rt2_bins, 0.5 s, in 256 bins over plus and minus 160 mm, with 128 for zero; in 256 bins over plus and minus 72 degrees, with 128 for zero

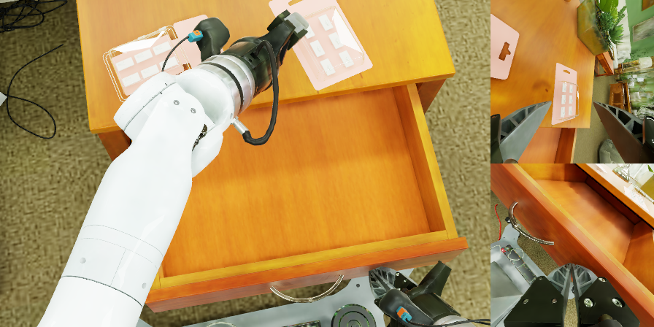R 229 -178 -69, 71 25 -66, 59 -72 36, 0. L 549 -101 91, 57 -59 -57, 16 -60 78, 69. Camera 93 52 948, 32 -7 -94, -21 -98 0

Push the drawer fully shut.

0 223 124 129 127 128 127 255 128 128 128 128 128 128 28
